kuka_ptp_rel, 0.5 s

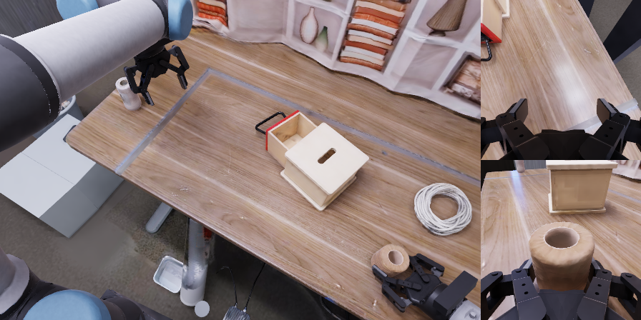R joints -226 -67 141 -127 -32 -132, 434 -206 29, 38 82 -42, 91 -42 0, 58. L joints -166 -71 94 -96 -109 132, 498 431 185, -18 -39 -91, -91 42 0, 85. Camera 109 0 795, 44 25 -86, 50 -87 0

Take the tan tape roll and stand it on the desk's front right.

R: PTP_REL {A1 0.06, A2 -0.11, A3 0.03, A4 -0.01, A5 0.04, A6 0.09}
R: GRIP(18.0)
L: PTP_REL {A1 9.04, A2 12.68, A3 -17.39, A4 7.19, A5 2.99, A6 8.88}
L: GRIP(85.0)
